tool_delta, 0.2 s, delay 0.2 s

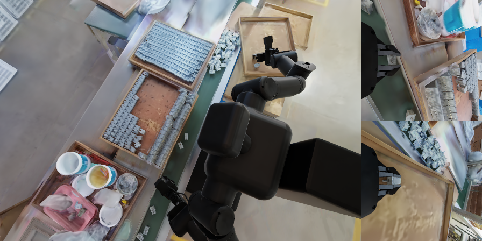R 543 1087 802, -18 77 61, 96 0 28, 21. L -109 1071 -53, -48 76 44, 67 0 74, 27. Camera 1101, 0 96 28, 100 0 0

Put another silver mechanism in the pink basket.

R500499500500500500543 L500500500500500500473
